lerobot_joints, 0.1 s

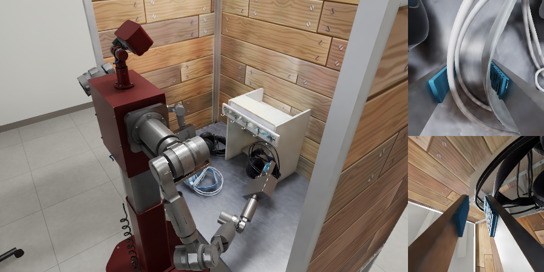R joints 96 -65 48 73 35 45 -60, 461 -312 298, 87 39 30, -4 66 -75, 22. L joints -106 -87 116 -75 -21 81 59, 411 271 22, 3 -24 -97, -99 -14 0, 45. Camera -288 -869 1057, 48 67 -56, 81 -58 0
{"right_j1.pos": 96.4, "right_j2.pos": -64.7, "right_j3.pos": 47.8, "right_j4.pos": 73.1, "right_j5.pos": 35.3, "right_j6.pos": 44.9, "right_j7.pos": -60.4, "right_grip.pos": 29, "left_j1.pos": -106.1, "left_j2.pos": -87.2, "left_j3.pos": 116.2, "left_j4.pos": -75.1, "left_j5.pos": -21.5, "left_j6.pos": 81.2, "left_j7.pos": 58.8, "left_grip.pos": 61}

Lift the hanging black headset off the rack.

{"right_j1.pos": 98.1, "right_j2.pos": -65.5, "right_j3.pos": 47.8, "right_j4.pos": 73.1, "right_j5.pos": 35.9, "right_j6.pos": 42.8, "right_j7.pos": -60.1, "right_grip.pos": 29, "left_j1.pos": -106.1, "left_j2.pos": -87.2, "left_j3.pos": 116.2, "left_j4.pos": -75.1, "left_j5.pos": -21.5, "left_j6.pos": 81.2, "left_j7.pos": 58.8, "left_grip.pos": 1}
